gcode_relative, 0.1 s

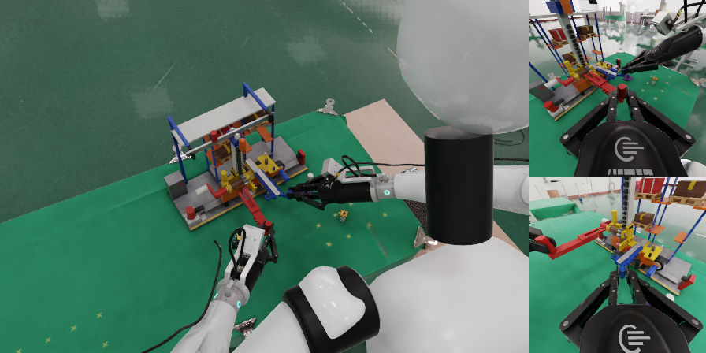R 477 -14 104, 57 70 -43, 78 -63 0, 15. L 383 106 153, 65 -66 -37, -71 -71 0, 16. Camera -133 351 1196, 52 -24 -82, -42 -91 0

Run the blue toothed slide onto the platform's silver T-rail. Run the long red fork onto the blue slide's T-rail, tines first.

T1 G91 G1 X3.0 Y0.3 Z0.0 A0.0 B0.0 C0.0 S0.0
T2 G91 G1 X0.0 Y0.0 Z0.0 A0.0 B0.0 C0.0 S0.0
